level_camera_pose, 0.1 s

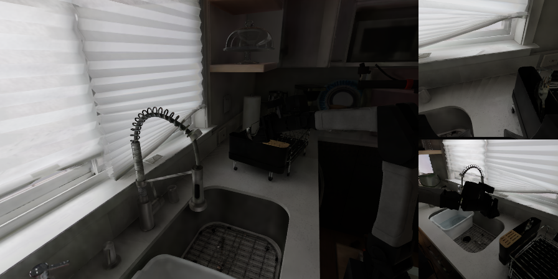R 195 316 814, -72 33 61, 65 0 76, 46. Camera 565, -1 36 93, 100 2 0
R549579453428533561565500576046

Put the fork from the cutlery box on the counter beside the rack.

R549580463428529563566501575046
